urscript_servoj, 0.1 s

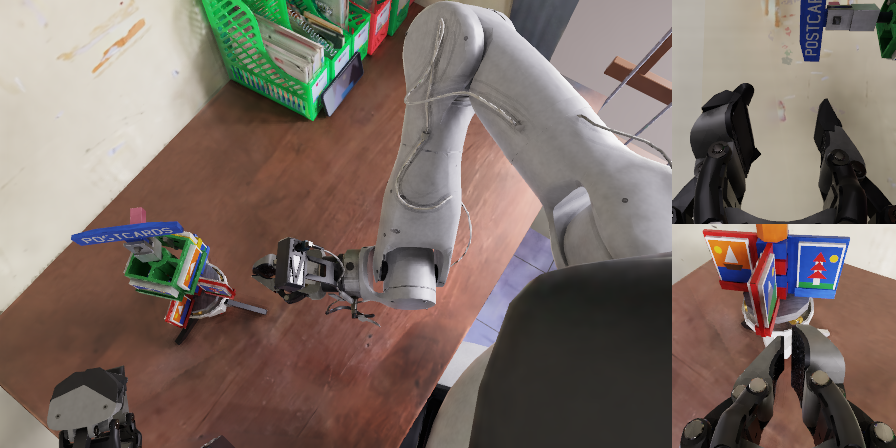R joints 12 -48 -62 -126 39 44 -73, 412 -146 198, 93 29 -21, 30 -95 0, 4. L joints -33 -32 44 -119 91 33 3, 450 48 440, 50 -86 8, 6 -6 -100, 42. Camera 229 -14 903, 12 -34 -93, -94 -34 0
servoj([0.2097, -0.8320, -1.0860, -2.2051, 0.6821, 0.7734, -1.2754]) # right
rq_move(246) # right
servoj([-0.5686, -0.5641, 0.7625, -2.0714, 1.5897, 0.5705, 0.0515]) # left
rq_move(167) # left

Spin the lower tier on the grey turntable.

servoj([0.2099, -0.8418, -1.0772, -2.1897, 0.6863, 0.7663, -1.2623]) # right
rq_move(247) # right
